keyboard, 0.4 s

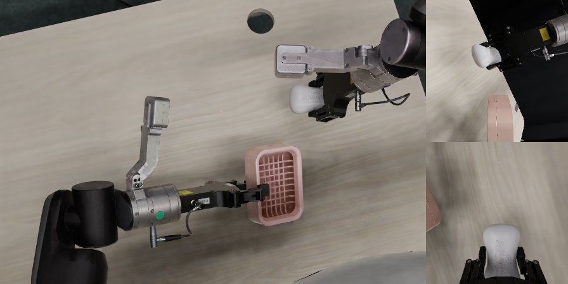R 172 1007 303, -37 93 2, 3 0 100, 43. L 63 986 150, 89 41 21, 45 -84 -30, 33. Camera 1092, 0 98 22, 100 0 0

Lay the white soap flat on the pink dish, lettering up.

R> r1 e12 x19 L> d29 f8 w4 k18 q8 l4 x15
